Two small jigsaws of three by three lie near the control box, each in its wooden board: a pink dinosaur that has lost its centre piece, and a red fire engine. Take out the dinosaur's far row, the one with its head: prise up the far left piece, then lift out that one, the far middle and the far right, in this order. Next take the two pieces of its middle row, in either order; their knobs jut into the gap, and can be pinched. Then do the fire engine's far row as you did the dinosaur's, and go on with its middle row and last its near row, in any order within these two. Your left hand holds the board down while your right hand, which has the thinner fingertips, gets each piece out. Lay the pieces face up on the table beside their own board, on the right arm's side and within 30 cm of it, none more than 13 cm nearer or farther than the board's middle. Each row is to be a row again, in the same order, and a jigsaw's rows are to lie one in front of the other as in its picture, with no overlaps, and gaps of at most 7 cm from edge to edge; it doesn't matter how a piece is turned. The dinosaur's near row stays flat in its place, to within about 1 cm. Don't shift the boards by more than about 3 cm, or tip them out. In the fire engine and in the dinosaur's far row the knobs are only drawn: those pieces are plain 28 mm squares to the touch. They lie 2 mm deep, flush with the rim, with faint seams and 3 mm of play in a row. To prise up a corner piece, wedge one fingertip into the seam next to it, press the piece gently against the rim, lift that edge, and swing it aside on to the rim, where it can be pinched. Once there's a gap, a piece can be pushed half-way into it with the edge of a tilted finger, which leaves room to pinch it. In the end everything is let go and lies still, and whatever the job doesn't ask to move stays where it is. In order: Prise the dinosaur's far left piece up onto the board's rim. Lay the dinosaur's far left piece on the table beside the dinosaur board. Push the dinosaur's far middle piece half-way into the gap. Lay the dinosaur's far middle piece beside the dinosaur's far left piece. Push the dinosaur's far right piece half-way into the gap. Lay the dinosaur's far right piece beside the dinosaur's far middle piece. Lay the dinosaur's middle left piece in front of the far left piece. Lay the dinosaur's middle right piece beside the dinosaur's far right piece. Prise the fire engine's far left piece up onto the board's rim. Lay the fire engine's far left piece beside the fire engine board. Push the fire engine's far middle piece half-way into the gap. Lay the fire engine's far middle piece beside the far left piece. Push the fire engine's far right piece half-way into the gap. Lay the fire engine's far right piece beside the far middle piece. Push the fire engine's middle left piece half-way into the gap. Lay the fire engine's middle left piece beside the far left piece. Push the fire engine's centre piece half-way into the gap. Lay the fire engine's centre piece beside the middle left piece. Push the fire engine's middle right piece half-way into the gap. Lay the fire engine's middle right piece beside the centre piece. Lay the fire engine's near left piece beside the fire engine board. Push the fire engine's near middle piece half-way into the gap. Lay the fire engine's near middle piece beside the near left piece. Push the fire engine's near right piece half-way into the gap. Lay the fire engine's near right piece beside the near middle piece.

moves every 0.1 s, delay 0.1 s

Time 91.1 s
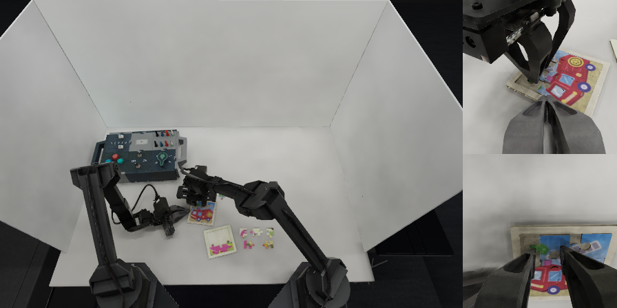C555 R474748359501600498599498490031 L465746354585537539541501409000

R500496505501500501505 L500512495497500504500
R501497503 L500512495497500504500
R501499504 L500512495497500504500
R501502504 L500512495497500504500
R501504503 L500512495497500504500
R501504503 L500512495497500504500
R501503503 L500512495497500504500
R501503503 L499512495497500504500
R501503503 L499512495497500504500
R501503503 L500512495497500504500
R501503503 L500512495497500504500
R501503503 L499512495497500504500
R501503503 L499512495497500504500
R500494501 L500512495497500504500
R499486498 L500512495497500504500
R502487500 L499512495497500504500
R505489502 L499512495497500504500
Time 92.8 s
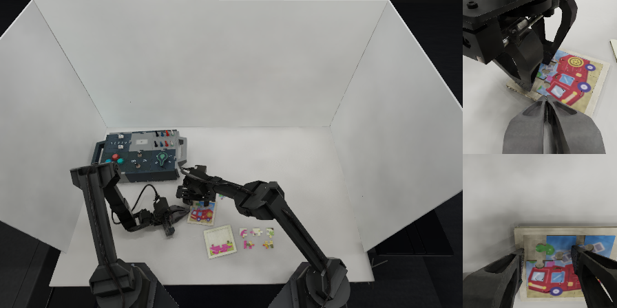C555 R473748359501600499599499490045 L465746354585537539541501409000

R506489504 L500512495497500504500
R505492504 L500512495497500504500
R503495505 L499512495497500504500
R503495505 L499512495497500504500
R503495505 L500512495497500504500
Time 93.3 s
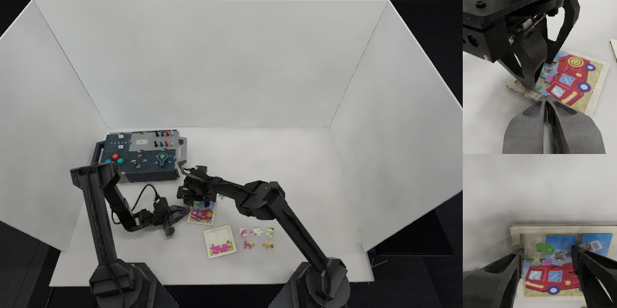C555 R474748359501600499599499490045 L465746354585537539541501409000

R504495504 L500512495497500504500
R504495504 L499512495497500504500
R503494505 L499512495497500504500
R503494505 L500512495497500504500
R504495504 L500512495497500504500
R504495504 L499512495497500504500
R504495504 L499512495497500504500
R504486504 L499512495497500504500
R503478504 L499512495497500504500
R504482504 L499512495497500504500
R503490502 L499512495497500504500
R504497502 L499512495497500504500
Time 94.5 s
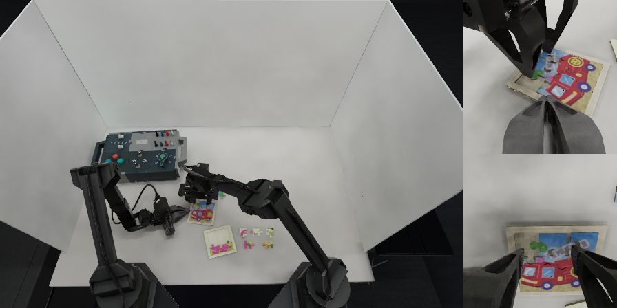C555 R476745360501600498599499489045 L465746354585537539541501409000

R504498503501501501500 L499512495497500504500
R503497503501501501464 L499512495497500504500
R501495502501501502464 L499512495497500504500
R498497501501500502478 L499512495497500503500
R497500501 L499512495497500504500
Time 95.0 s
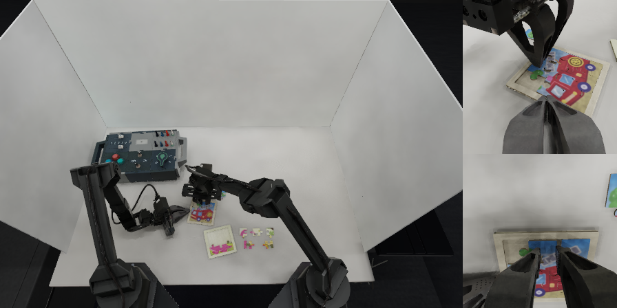C555 R479747361501600498599499488011 L465746354585537539541501409000

R493499500 L500512495497500504500
R491499500 L499512495497500504500
R487498500 L499512495497500504500
R485500499 L499512495497500503500
R485502497 L499512495497500503500
